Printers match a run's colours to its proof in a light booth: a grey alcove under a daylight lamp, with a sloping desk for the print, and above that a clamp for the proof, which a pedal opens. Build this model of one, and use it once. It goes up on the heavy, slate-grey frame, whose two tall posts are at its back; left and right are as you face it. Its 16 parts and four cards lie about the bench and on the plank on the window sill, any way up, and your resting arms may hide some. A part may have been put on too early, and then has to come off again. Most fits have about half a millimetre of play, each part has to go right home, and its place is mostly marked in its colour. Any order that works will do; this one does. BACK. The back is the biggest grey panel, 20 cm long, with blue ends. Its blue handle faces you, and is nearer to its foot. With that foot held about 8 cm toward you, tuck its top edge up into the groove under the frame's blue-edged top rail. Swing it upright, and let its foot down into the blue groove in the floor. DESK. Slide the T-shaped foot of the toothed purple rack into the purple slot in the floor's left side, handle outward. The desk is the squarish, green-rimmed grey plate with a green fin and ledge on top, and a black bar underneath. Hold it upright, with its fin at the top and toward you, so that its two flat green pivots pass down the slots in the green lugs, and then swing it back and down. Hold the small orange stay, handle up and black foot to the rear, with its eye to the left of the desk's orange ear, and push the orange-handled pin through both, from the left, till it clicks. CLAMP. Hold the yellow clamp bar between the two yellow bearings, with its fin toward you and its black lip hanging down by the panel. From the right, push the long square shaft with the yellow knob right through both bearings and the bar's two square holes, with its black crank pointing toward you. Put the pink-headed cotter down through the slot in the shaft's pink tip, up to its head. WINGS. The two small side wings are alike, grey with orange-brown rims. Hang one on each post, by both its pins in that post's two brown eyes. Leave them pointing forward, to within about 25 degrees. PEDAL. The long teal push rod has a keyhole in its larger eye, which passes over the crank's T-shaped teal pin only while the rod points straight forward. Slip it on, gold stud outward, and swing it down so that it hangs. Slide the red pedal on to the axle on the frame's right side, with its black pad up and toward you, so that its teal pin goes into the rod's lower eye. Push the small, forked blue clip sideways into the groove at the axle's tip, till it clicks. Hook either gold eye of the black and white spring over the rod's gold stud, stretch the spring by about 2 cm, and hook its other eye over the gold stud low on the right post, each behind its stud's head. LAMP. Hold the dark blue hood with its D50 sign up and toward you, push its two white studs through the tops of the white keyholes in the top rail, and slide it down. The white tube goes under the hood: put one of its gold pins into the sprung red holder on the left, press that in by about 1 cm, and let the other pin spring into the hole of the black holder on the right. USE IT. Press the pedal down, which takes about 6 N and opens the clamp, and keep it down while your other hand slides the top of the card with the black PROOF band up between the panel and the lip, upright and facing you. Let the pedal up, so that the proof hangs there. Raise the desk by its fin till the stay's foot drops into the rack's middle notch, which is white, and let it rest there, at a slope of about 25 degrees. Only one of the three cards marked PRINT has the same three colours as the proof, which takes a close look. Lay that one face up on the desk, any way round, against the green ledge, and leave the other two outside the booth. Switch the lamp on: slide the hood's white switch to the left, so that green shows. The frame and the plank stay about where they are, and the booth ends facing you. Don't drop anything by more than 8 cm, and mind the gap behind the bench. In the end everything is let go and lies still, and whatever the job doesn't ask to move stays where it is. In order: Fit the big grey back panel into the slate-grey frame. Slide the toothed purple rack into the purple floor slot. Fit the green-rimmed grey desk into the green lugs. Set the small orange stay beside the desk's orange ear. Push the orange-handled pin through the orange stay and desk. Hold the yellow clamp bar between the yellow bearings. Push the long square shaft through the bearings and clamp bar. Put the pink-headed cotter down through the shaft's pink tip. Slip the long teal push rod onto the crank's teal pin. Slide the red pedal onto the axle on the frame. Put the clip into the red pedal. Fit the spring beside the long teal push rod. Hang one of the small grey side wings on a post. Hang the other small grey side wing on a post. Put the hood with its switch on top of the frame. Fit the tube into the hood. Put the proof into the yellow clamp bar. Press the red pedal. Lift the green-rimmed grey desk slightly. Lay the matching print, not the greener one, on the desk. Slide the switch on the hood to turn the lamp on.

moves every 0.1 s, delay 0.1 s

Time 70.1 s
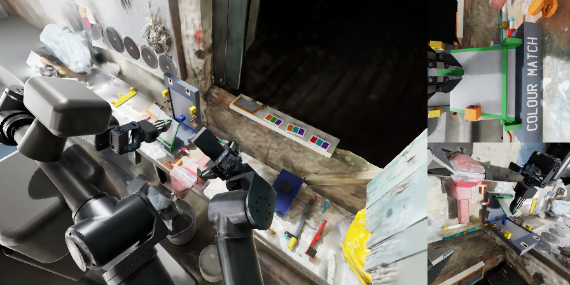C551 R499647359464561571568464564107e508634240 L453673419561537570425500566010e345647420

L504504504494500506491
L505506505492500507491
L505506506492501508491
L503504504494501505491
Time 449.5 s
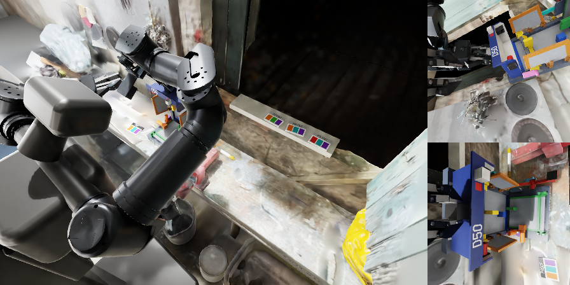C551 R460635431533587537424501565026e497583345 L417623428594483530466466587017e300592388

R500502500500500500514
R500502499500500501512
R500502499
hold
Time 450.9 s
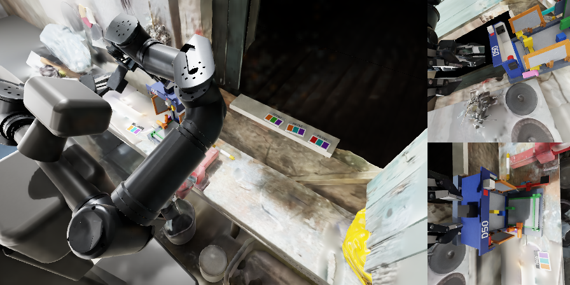C551 R456625427532587537424500565038e496577343 L417623428594483530466466587017e300592388

hold
hold
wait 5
R512484495499500499489
R524467490500500499489
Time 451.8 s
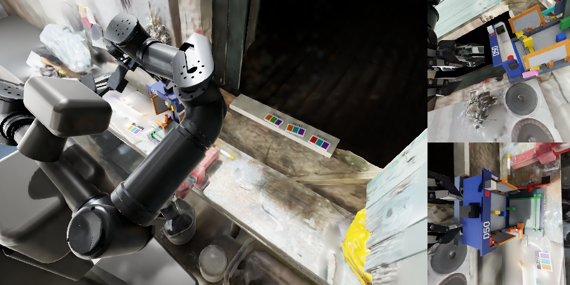C551 R457624426533587537424501565037e497576341 L417623428594483530466466587017e300592388

R531455489501501501492
R531454488e511476473
R531455489e507474473
R533453489
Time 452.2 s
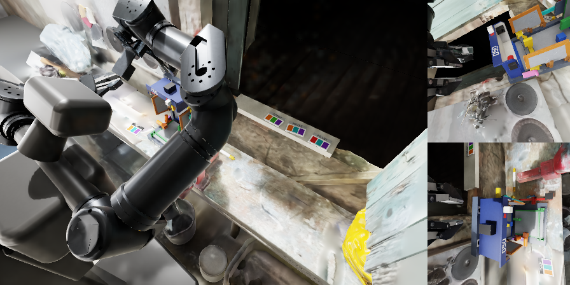C551 R468609421532588536424502564029e501570333 L417623428594483530466466587017e300592388

R533455488
R532455488
R531455488e499481478
R530456488e496479479
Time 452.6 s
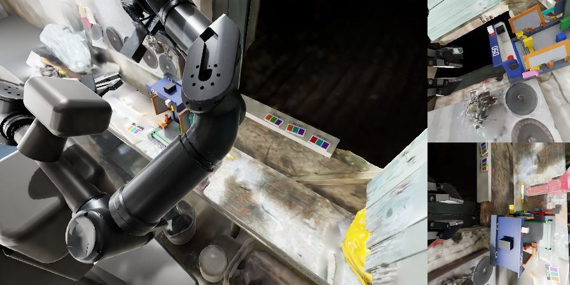C551 R480592416532588536424502564029e503564326 L417623428594483530466466587017e300592388

R533454488
R532455488
R519473493
R505490499e496492494
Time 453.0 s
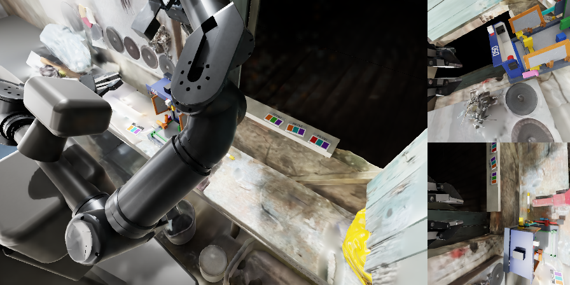C551 R492576411533587536424502565029e502558321 L417623428594483530466466587017e300592388

Re496494496
hold
hold
hold
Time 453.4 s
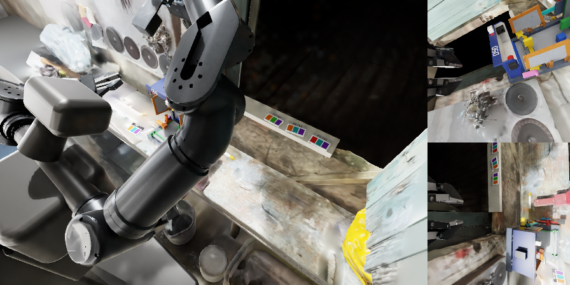C551 R493574411533587537424501565029e501557320 L417623428594483530466466587017e300592388

hold
R501507501500500503500e504503499
R505525504498501512500e512512501
R511550506494504524500e522526504
R517574508491508535500e531540505
R519591508490513544500e536552503
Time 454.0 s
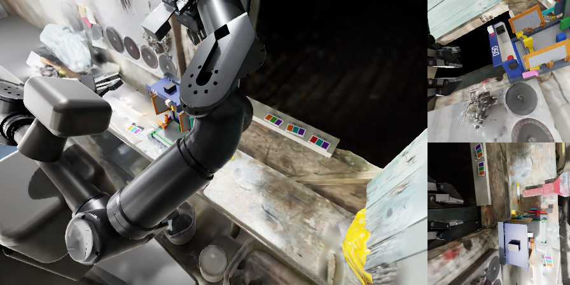C551 R494586413512594532427486567029e506564320 L417623428594483530466466587017e300592388

R522602505488519549500e538563499
R525610501487524551500e536571494
R529616496486529550500e532576487
R533621488485534547500e526576480
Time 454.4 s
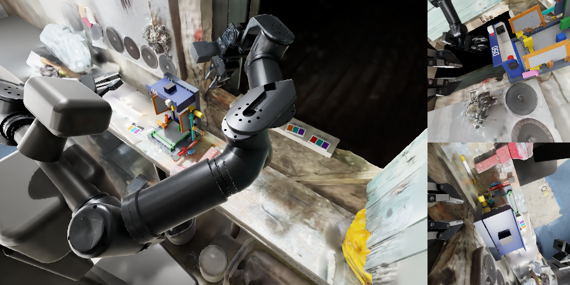C551 R501624415454585525470458585029e520587319 L417623428594483530466466587017e300592388

R535622480484536543500e519573473
R536621470482536536500e512566470
R534614464482535529500e506557469
R528599460483530522500e502545471
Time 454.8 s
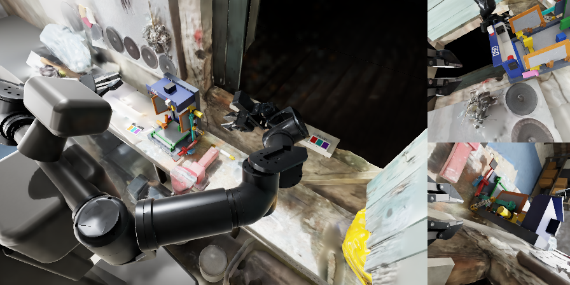C551 R514669409429556543536477590029e527613310 L417623428594483530466466587017e300592388

R521578463486522516500e500533476
R512548474492513509500e499520485
R504522488496506503500e500508493
R501506496
